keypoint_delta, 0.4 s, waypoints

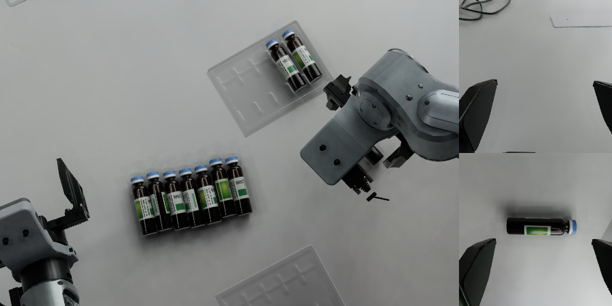R 152 799 180, 1 100 -2, -66 2 75, 79. L -223 776 119, -33 32 89, 94 -3 35, 82. Camera 848, 0 98 19, 100 0 0

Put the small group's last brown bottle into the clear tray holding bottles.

R500532500500501495499501505
